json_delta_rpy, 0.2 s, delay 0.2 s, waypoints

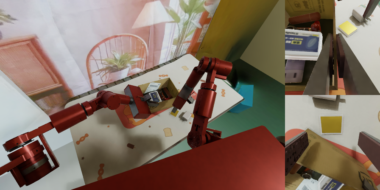R 446 -314 82, 9 8 -99, -63 78 0, 70. L 483 -205 93, 7 -79 -61, -100 -5 -6, 4. Base. Head -17 52. Camera 111 -17 692, 59 -18 -79, -29 -96 0

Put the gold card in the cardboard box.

{"right": {"position": {"x": -0.2, "y": 1.0, "z": -23.3}, "rotation": {"roll": -0.4, "pitch": 0.3, "yaw": 0.3}}, "left": {"position": {"x": 3.9, "y": 2.4, "z": -0.3}, "rotation": {"roll": 0.2, "pitch": -0.3, "yaw": 0.1}, "grip": 0.00}, "head": {"pan": 0.2, "tilt": -0.3}}
